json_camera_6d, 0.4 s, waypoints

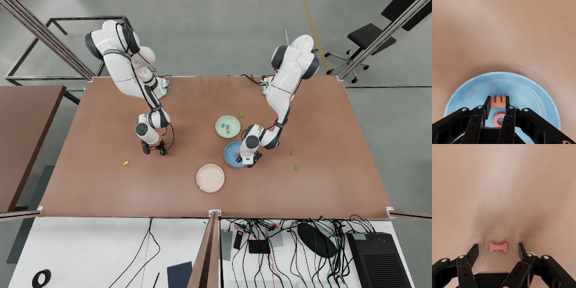R -396 37 1093, 2 34 94, -35 -88 32, 74. L 193 101 1054, 2 33 94, -70 68 -22, 29. Camera 1051, -1 -33 -94
{"right": {"position": [-0.396, 0.037, 1.093], "rotation": [-0.936, 0.336, -0.104, -0.351, -0.880, 0.319], "gripper": 0.074}, "left": {"position": [0.193, 0.101, 1.054], "rotation": [0.718, 0.654, -0.239, -0.696, 0.682, -0.224], "gripper": 0.029}}

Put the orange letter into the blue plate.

{"right": {"position": [-0.396, 0.036, 1.094], "rotation": [-0.936, 0.336, -0.101, -0.351, -0.883, 0.312], "gripper": 0.016}, "left": {"position": [0.197, 0.093, 1.028], "rotation": [0.722, 0.649, -0.240, -0.692, 0.685, -0.229], "gripper": 0.074}}
